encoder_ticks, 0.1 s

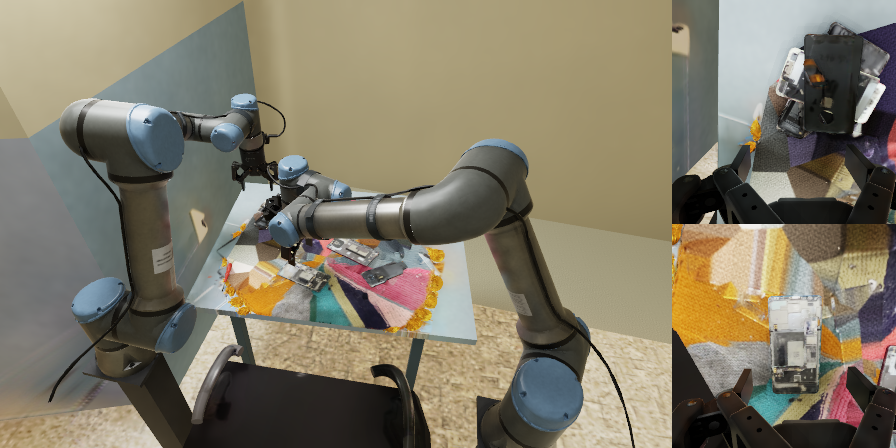R joints -20 -123 -83 -63 90 -5, 361 119 92, 0 0 -100, 96 -27 0, 87. L joints -91 -108 -99 -63 90 -15, 577 331 138, 0 0 -100, 23 -97 0, 87. Camera -461 -185 971, 73 18 -66, 23 -97 0
1816,644,1099,1327,3075,1987,87,1011,817,922,1332,3076,1877,87

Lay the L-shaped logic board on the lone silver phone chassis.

done
